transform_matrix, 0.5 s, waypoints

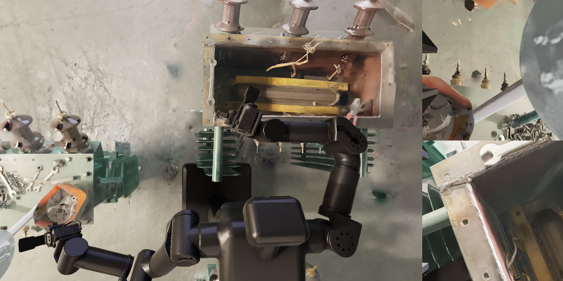R 385 48 281, 3 10 -99, -40 -91 -10, 106. L -109 829 180, -28 68 -68, 96 19 -20, 44. Camera 293 211 1209, 1 -9 -100, 0 -100 9
right matrix: 0.917 -0.398 0.035 0.385 -0.400 -0.911 0.098 0.048 -0.007 -0.104 -0.995 0.281; gripper: 0.106
left matrix: 0.003 0.961 -0.278 -0.109 0.710 0.194 0.677 0.829 0.704 -0.199 -0.681 0.180; gripper: 0.044

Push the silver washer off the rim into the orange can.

right matrix: 0.920 -0.391 0.037 0.385 -0.392 -0.915 0.092 0.048 -0.002 -0.099 -0.995 0.280
left matrix: 0.007 0.960 -0.279 -0.115 0.714 0.190 0.674 0.786 0.700 -0.204 -0.684 0.214; gripper: 0.080
